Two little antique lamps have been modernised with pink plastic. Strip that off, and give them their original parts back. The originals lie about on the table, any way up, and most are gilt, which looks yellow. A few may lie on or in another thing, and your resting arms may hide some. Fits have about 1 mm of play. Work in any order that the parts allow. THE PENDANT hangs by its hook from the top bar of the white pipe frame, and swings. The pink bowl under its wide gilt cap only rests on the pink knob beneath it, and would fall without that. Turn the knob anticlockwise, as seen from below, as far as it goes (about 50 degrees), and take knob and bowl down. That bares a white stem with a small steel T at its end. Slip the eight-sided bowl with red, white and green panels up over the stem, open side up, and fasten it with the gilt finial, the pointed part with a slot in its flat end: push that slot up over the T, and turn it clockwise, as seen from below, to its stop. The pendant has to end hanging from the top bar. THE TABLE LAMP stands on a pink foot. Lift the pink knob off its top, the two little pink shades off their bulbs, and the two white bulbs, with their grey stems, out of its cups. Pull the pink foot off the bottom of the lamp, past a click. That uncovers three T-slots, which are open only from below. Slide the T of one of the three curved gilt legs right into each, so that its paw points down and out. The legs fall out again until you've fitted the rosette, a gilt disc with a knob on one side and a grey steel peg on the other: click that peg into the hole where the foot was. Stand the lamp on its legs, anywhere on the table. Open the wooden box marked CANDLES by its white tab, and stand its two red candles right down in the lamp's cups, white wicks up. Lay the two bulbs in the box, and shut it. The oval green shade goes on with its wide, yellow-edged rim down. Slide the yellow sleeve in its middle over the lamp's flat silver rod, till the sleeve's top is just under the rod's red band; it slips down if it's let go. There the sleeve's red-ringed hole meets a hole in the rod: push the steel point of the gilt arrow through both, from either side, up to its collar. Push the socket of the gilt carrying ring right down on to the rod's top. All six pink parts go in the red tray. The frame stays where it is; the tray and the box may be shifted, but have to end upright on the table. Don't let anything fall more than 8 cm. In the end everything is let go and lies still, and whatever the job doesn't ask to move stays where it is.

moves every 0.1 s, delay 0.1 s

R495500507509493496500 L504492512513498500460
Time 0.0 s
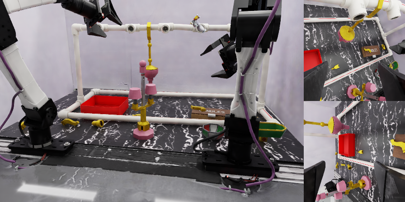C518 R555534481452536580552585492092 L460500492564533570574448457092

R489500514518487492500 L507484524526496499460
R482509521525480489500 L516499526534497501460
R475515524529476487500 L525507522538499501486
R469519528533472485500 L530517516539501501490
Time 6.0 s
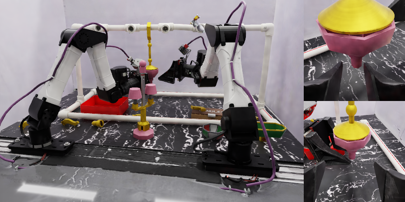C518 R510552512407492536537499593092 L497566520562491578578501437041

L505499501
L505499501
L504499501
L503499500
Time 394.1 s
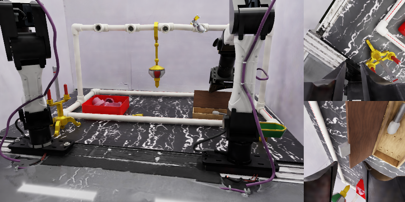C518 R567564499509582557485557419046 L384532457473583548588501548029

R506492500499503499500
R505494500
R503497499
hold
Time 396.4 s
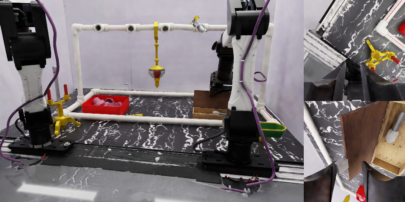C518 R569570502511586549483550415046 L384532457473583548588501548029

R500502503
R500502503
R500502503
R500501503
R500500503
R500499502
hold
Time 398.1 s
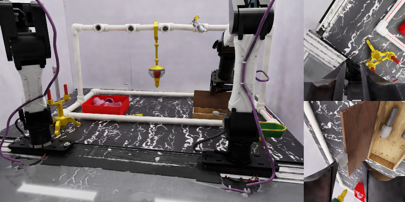C518 R568567498512584553485554417046 L384532457473583548588501548029

R498488480523500496491
R500498479522500496486
R500505477520500496492
R499511479516500497494
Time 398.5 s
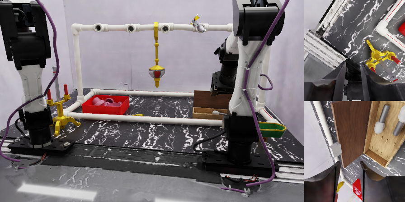C518 R567566488514572568487569429033 L384532457473583548588501548029

R498514481512500497500
R498517483508501498500
R498521483505501499500
R499515487503501499500
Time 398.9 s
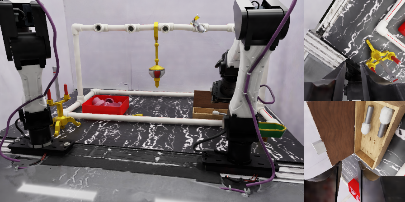C518 R566572481515566574488575435030 L384532457473583548588501548029

R500512490501501500500
R500510493500501500500
R500515493498501501500
R499522490496501501500
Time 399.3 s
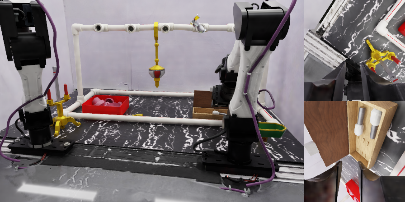C518 R566575480515565574489576436030 L384532457473583548588501548029

R499526489494501501500
R499526489494501501500
R499521491495501501500
R500518491496501501500
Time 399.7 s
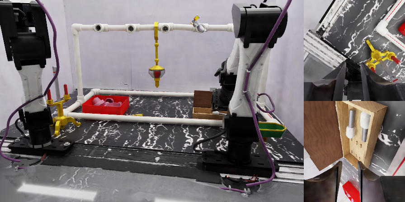C518 R566580479515569571488573432030 L384532457473583548588501548029

R499517490496501501500
R499517490496501501500
R499518489495501501500
R499518489495501501500
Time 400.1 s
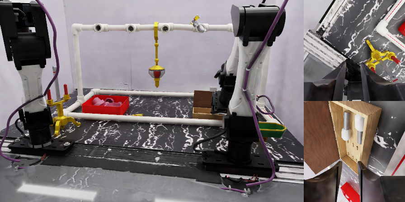C518 R566582479514570570488571431030 L384532457473583548588501548029

R499514490496501501500
R499511491
R499509491
R499509491
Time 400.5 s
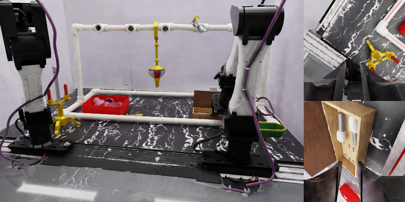C518 R566584478514572568487570429030 L384532457473583548588501548029

R499509491
R499508492
R500505495
R500501498
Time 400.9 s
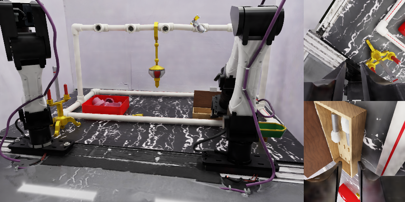C518 R566586476514573567487568428030 L384532457473583548588501548029

hold
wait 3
R498498489497500501500
R496498478494500501500
R495492472493500501500
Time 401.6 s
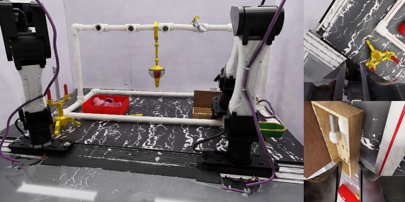C518 R566586475514573566487568428030 L384532457473583548588501548029

R494489469493500501500
R494485475493499502500
R493484480493498502500
R497479499490498504516
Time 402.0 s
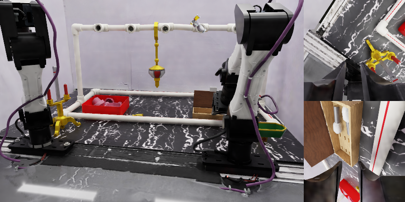C518 R565580470514574566486568428030 L384532457473583548588501548029

R501468520490498505516
R506456542492498505512
R509455548493499504500
R508466543493500503500
